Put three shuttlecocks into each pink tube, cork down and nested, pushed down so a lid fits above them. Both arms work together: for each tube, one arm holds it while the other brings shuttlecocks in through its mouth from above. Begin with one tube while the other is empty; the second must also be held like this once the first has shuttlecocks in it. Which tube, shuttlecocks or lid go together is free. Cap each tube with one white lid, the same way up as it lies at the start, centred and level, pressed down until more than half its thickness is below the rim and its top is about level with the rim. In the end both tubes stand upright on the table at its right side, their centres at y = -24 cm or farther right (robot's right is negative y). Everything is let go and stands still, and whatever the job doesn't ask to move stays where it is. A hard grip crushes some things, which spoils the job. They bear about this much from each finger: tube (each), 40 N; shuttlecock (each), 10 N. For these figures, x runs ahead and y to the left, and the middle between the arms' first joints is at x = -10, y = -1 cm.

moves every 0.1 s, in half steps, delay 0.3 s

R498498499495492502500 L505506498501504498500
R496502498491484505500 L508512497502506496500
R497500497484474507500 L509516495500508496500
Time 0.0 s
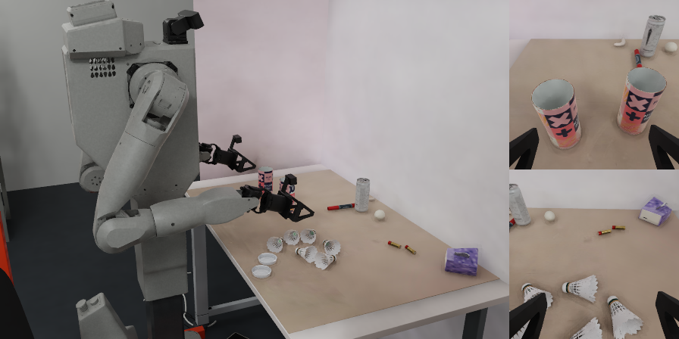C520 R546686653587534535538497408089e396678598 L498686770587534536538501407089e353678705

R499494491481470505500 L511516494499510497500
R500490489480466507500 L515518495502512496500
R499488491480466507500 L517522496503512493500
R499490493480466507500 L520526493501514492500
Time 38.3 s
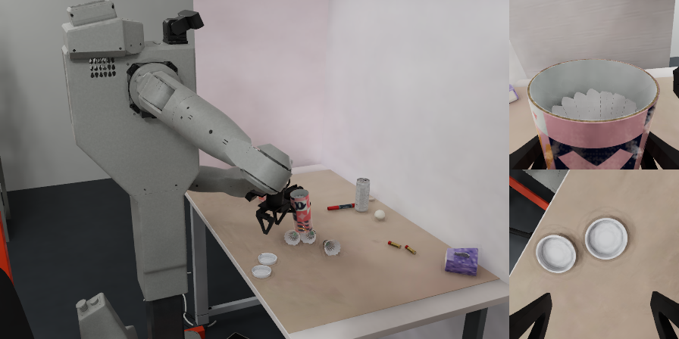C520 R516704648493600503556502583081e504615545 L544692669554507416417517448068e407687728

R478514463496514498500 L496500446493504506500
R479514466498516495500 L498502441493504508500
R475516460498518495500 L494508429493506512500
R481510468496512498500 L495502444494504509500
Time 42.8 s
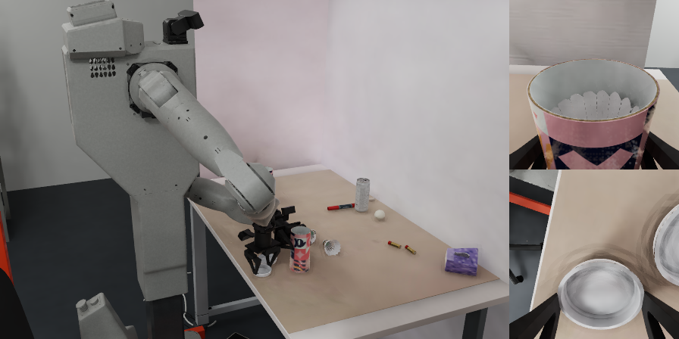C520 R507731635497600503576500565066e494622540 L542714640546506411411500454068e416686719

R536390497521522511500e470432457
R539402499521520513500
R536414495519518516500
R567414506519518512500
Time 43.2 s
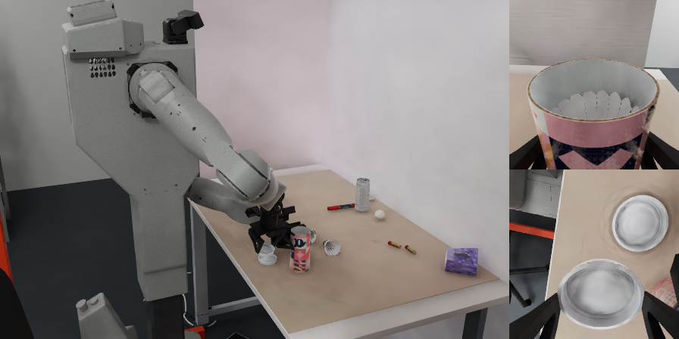C520 R514709638492597521585496553066e490611533 L542714640546506411411500454068e416686719

R588416512519518508500
R588444508511514505500
R573468506506508502500
R557480508506504502500
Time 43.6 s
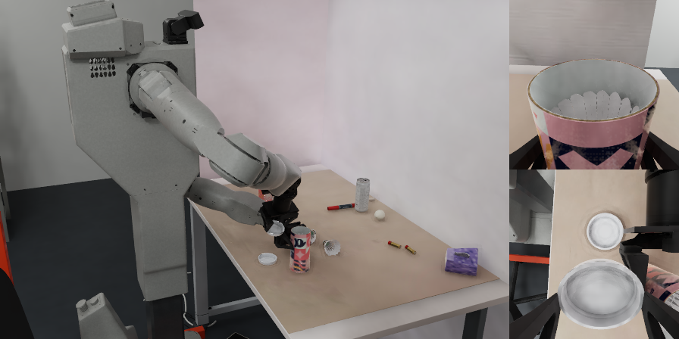C520 R523693639483592535591500542066e488603529 L542714640546506411411500454068e416686719

R537486511506502502500
R528496511
R529502509
R529506508
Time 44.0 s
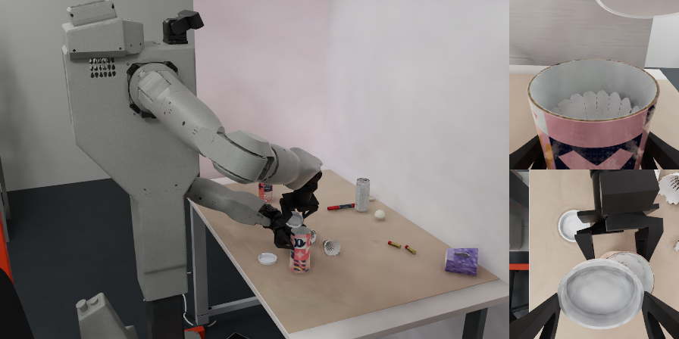C520 R535688638484591538592500538066e490603530 L542714640546506411411500454068e416686719

R523504507
R513500505
R507504503
R504510502
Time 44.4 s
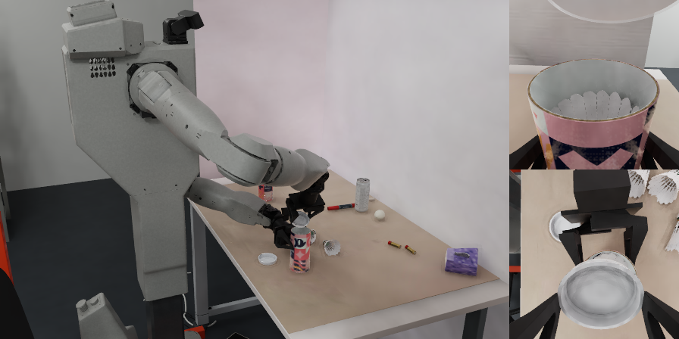C520 R540689640483591539593501538066e492605532 L542714640546506411411500454068e416686719

R502514501
R502514501
R499514502
R500510500
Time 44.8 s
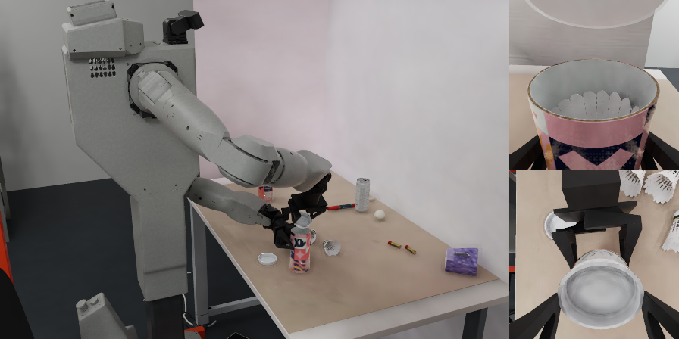C520 R541690640484591539593500538066e493606533 L542714640546506411411500454068e416686719

R498504499
R500502500
hold
R492512510
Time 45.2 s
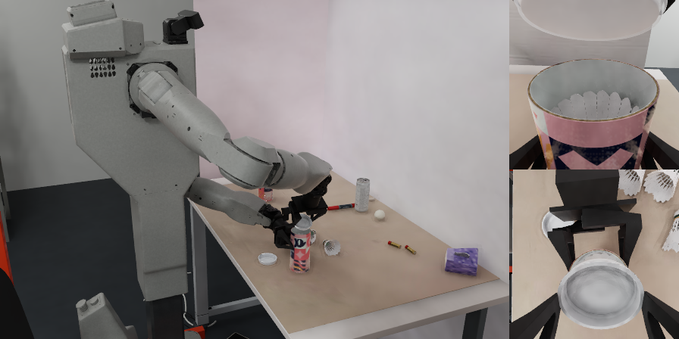C520 R541692640484591539593500538066e494607533 L542714640546506411411500454068e416686719

R485522520
R485526516
R491524507
R504514484
R515508469
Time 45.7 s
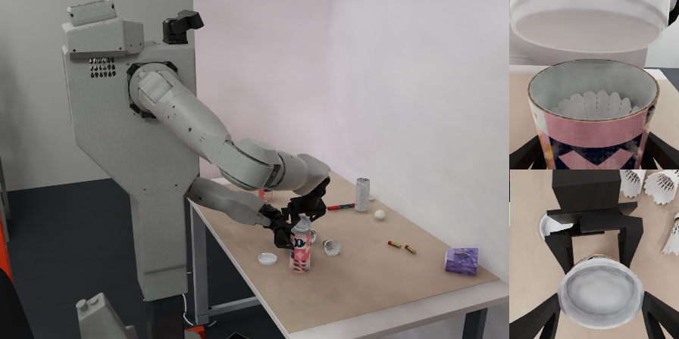C520 R539695643484590540592500538066e494609534 L542714640546506411411500454068e416686719

R516506476496502498500
R517506485490502498500
R499506491481502494500
R491508485472502489500
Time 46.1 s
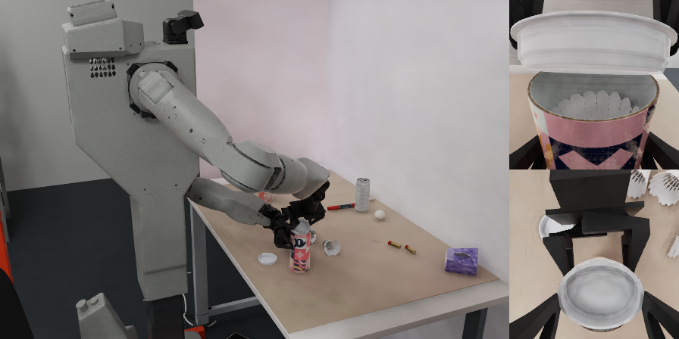C520 R541697641484590540592500539066e494610535 L542714640546506411411500454068e416686719

R499508493471502486500
R509506499474500489500
R511506500481500494500
R503506499485502494500
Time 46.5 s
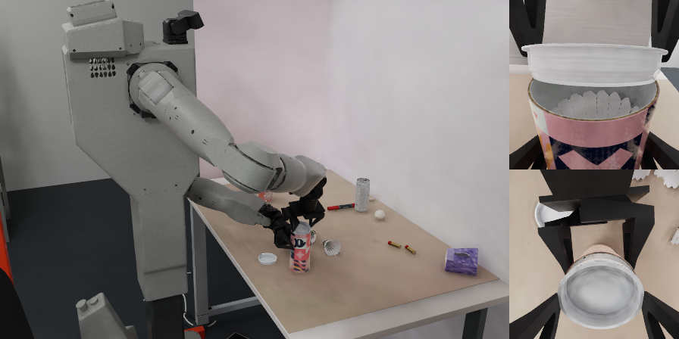C520 R540698641490596526592499538066e496612537 L542714640545506411411501455068e416686719

R496504494483502493500
R492504493481502492500
R496506498481502492500
R501506503480502492500
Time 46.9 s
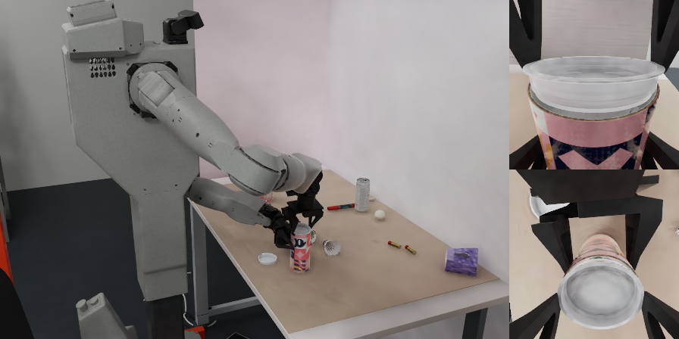C520 R540700641494599515592500539066e499614540 L542714640546506411411501454068e416686719

R500508504483500493500
R502504505493500495500
R499504502
R499504497
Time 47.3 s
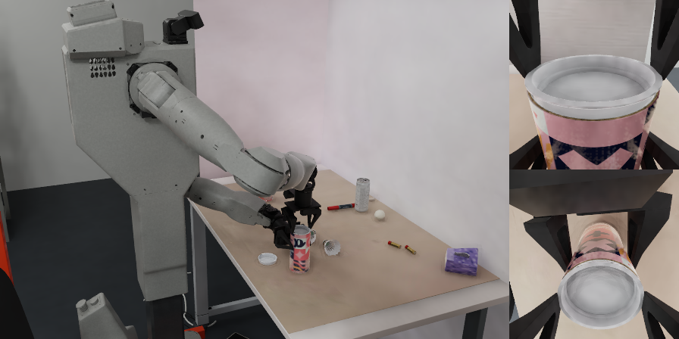C520 R540700642499600502592501538066e502616543 L542714640545506411411500454068e416686719

R500504496
R502504496
R501504498
R501504498
R499504497
R501500498498500499511
R500498500498500499511
R499484502498502499507
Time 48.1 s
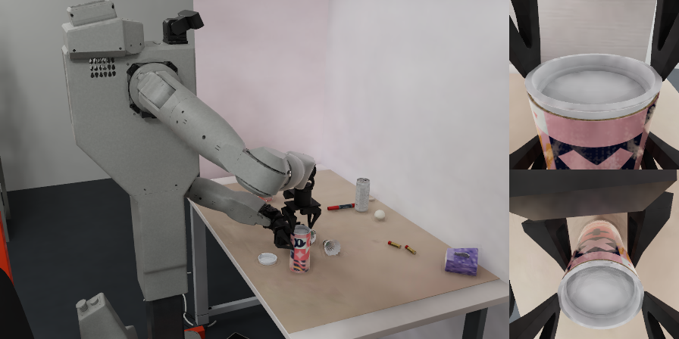C520 R540700642499600501592501538066e503617544 L542714640546506411411500454068e416686719

R495470502
R498474506500500500480 L497500497
R498486506502498501480 L497500497
R501504503500500500490 Le505498513
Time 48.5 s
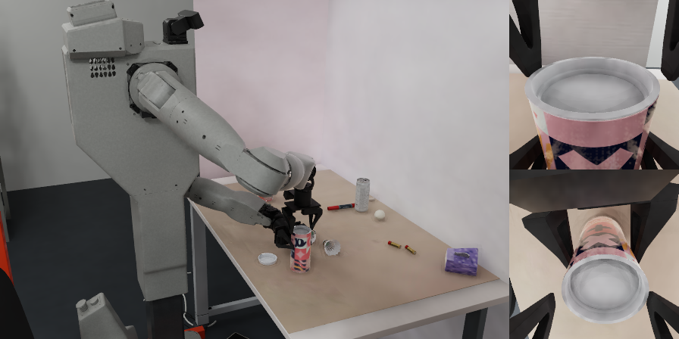C520 R540700641499600500593501537075e503616544 L542714641546506411411501454068e416686720

R499516502 Le507498514
R499520502
R501522498 L504498502
R497516501 L501498498499500502523
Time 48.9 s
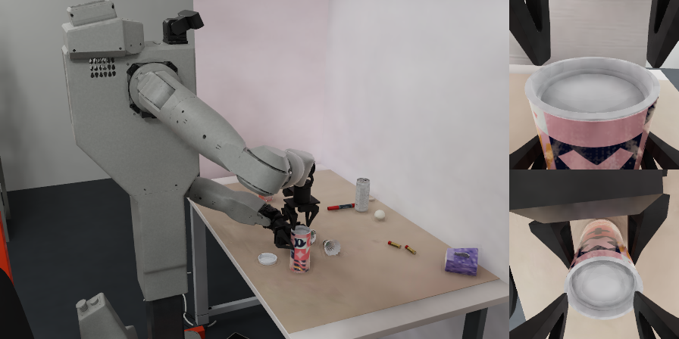C520 R540698642500600500593500538054e503616544 L542714640546506411411500454068e416686720

R497512501 L501496498499500502523
R497486501 L501496498500500500515
R497460503502496501500
R497450507500486500522 L490494520
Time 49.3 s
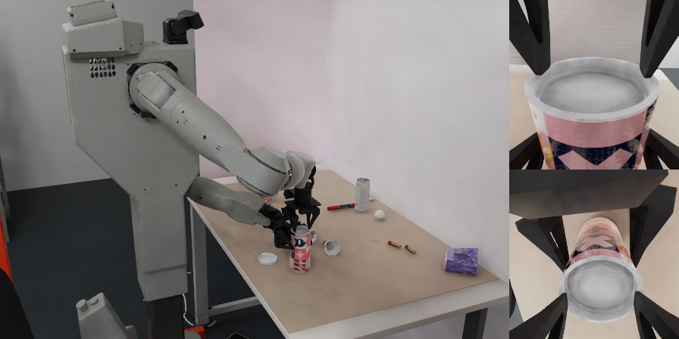C520 R541700642500600500593500537054e503616544 L542714641546506411411500454088e416685721

R499448519502476496522e504494502 L480490539
R505466524502470494512e506504507 L471490560
R494490526501466498500 L464494567
R486502518499474502500 L469500550501498503500
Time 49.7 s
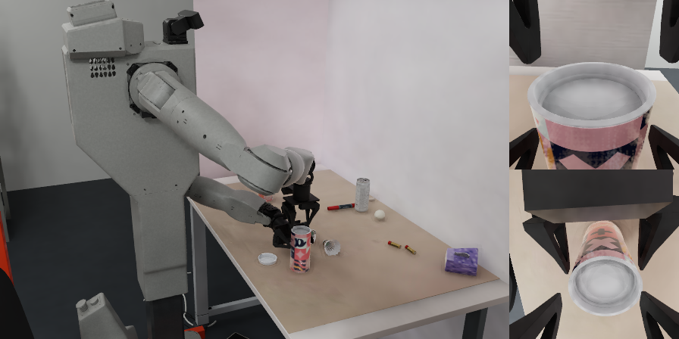C520 R541693644501600500589500545075e504616545 L542711643546505411411501454089e414686724

R492496525501476498500 L473500551499496502500
R500488526502472496500 L473490556499494502500
R498488525501472498500 L473488551499494502500
R494492526501472498500 L473494560501492503500
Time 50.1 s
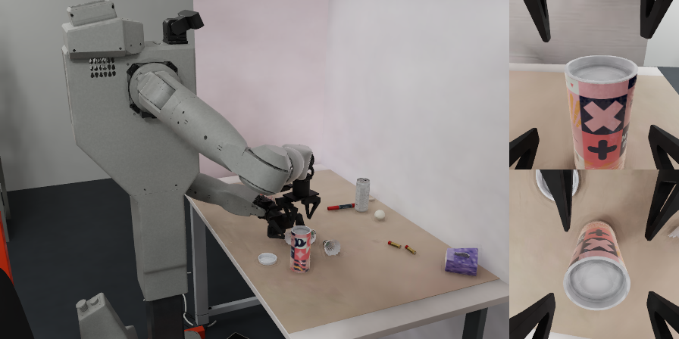C520 R541693646502600499579499561075e505616546 L537710655548506412412501452089e407686732

R496494526501470498500 L474492565499488502500
R497492524501474498500 L477492557500490500500
R497492524501472498500 L477492557501490503500
R497492524499470497500 L477488562501488503500
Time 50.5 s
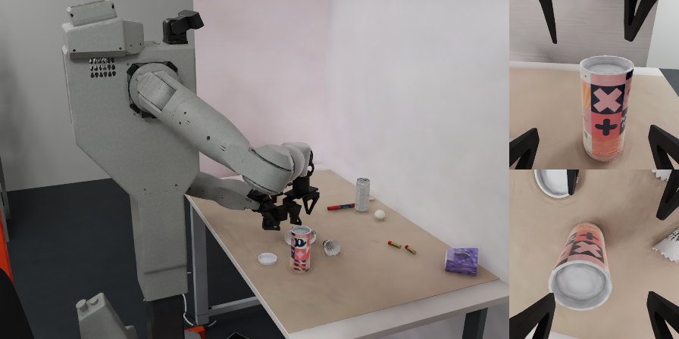C520 R541692650504600500565497576075e507617548 L533706667552505415415501448089e400686737

R495494522499474497500 L479488556500488500500
R498492527502472496500 L476496559499488502500
R498492527502468496500 L474496563499488502500
R497492523501474498500 L476496555499488502500
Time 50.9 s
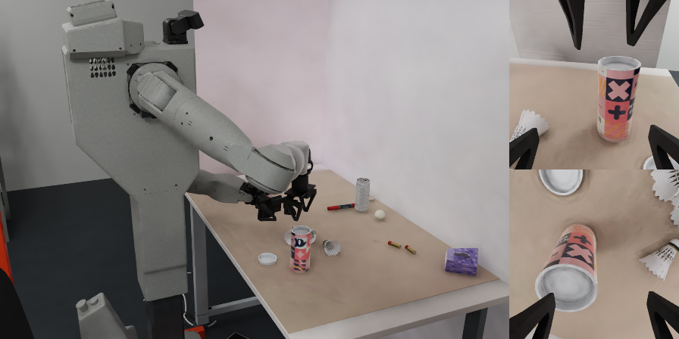C520 R541692654506600501550496586075e509617550 L529703679559505419419501441089e391685742

R497492524501474498500 L476498559501488503500
R497494524502470496500e505512513 L474496563499488502500
R497494523501472498500e504512512 L476496555500490500500
R494498521501474498500 L476502559502488501500
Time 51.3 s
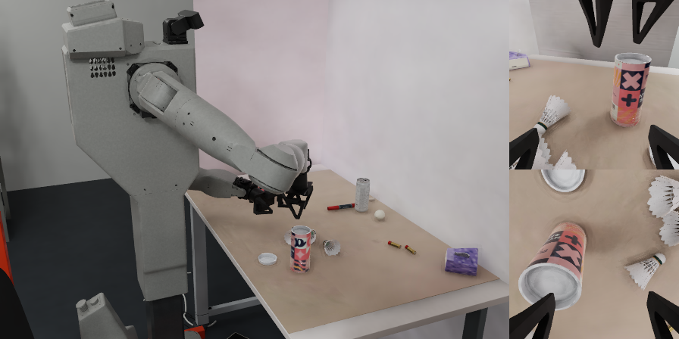C520 R541691657507600502533496594075e510618553 L526701691566506425425500434089e383683747

R494498521499470497500 L474500563499486502500
R496498516499474497500 L474500554499488502500
R498496516502474496500 L473506556501488503500
R501494518502470496500 L471504561500488500500
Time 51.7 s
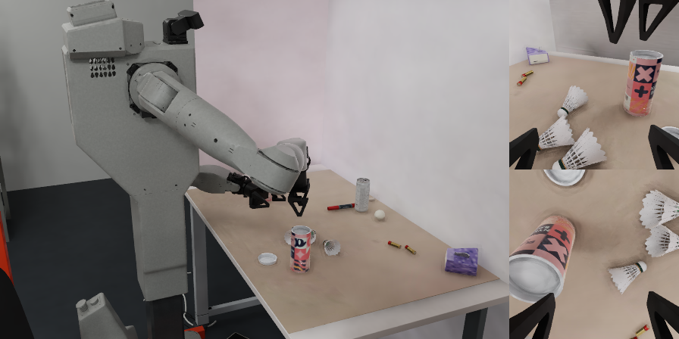C520 R540692661509600504513495599075e511620554 L522700704572506431431500428089e376681750

R497496514499474497500 L475502557500490500500
R497498514502474496500 L474508559499490502500
R497498514502470496500 L473508562499488502500
R496498509499474497500 L474508554499488502500
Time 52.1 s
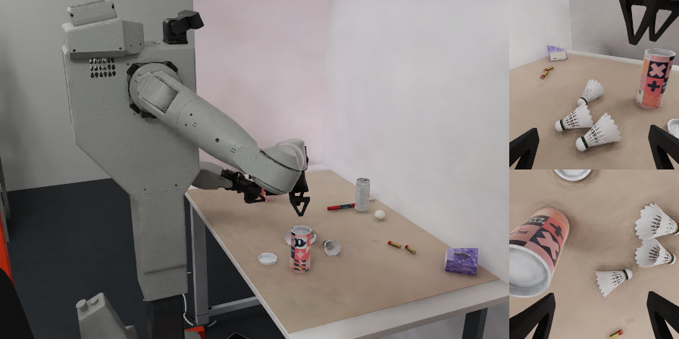C520 R540692663510599505494495600075e512620555 L518700717577506437437501423089e369678753

R498498510502474496500 L471510555501488503500
R497498514502470496500 L471508560500488500500
R496500509499474497500 L474506554500490500500
R496500509500474496500 L474510559499488502500
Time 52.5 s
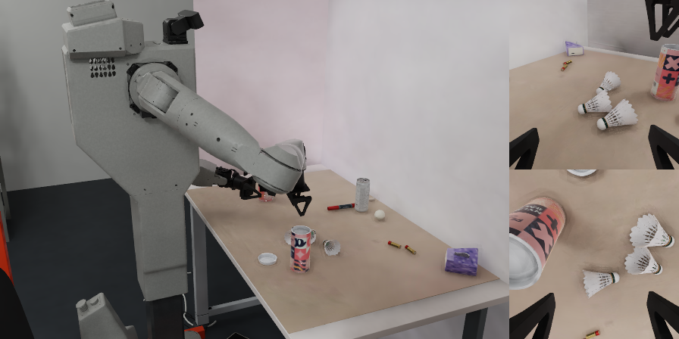C520 R540692665511599508477495597075e513620556 L514701727582506443443500418089e363676755

R497498512502470496500e497508501 L473510562499486502500e469488496
R496498509501474498500 L473510556499488502500
R494502510501474498500 L474512554499488502500
R494504510499470497500 L472510558499488502500
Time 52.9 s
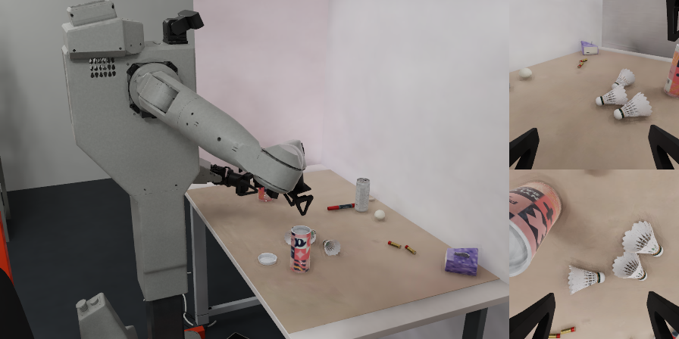C520 R540693667512599510455496589075e513620556 L510701741587505451450500413089e357673757

R494504509499474497500 L475510557499488502500
R496502509502474496500 L473510560501488503500
R500500511502470496500 L473510562499488502500
R498502506499474497500e514478503 L474510554499490502500
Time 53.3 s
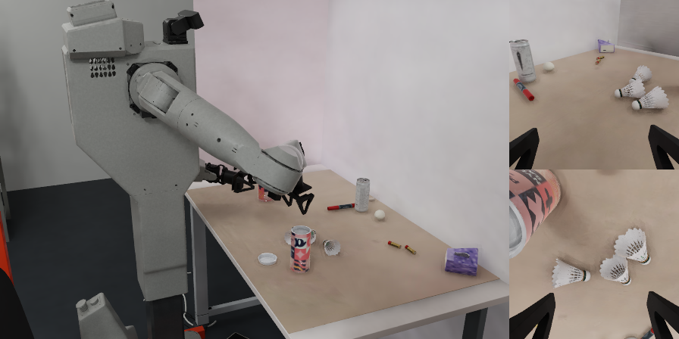C520 R538694669511599513439496579075e513620557 L505702753591506458458500409089e352671757

R500502504499476497500e517474505 L474512559501488503500
R509494510500472494500 L473508562500486500500
R517488511501476492500 L476508555500488500500
R505498513500476496500 L477512557499488502500
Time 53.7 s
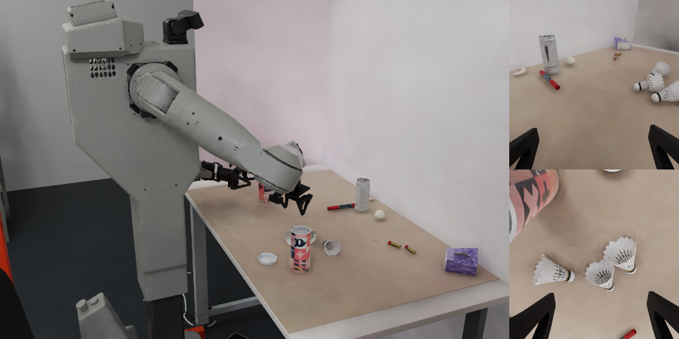C520 R536696670508598515426496567075e513620557 L501702764593506464464500407089e349669758

R498506514499472497500e520476515 L476512564499488502500
R498506514499474497500e526468517 L476512559499488502500
R504516532499472497500e538472539 L482518555501488503500e497502492
R516526552498472495500 L489520554500488500500e504508491
